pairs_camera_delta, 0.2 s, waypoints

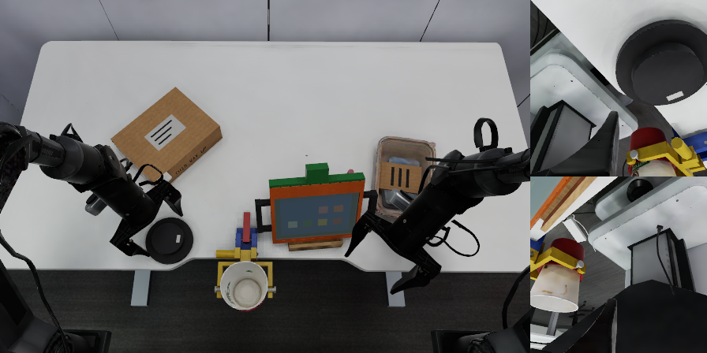R 189 158 710, -40 71 58, 77 61 -20, 90. L -204 105 802, 25 53 81, 58 -75 32, 88. Camera 857, -1 -39 -92

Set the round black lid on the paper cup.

R: position x=+0 y=+0 z=+0 rotation rx=-0.2 ry=+0.1 rz=-0.3 grip=+1 | L: position x=-8 y=-2 z=+6 rotation rx=+2.0 ry=-1.7 rz=-0.4 grip=-1
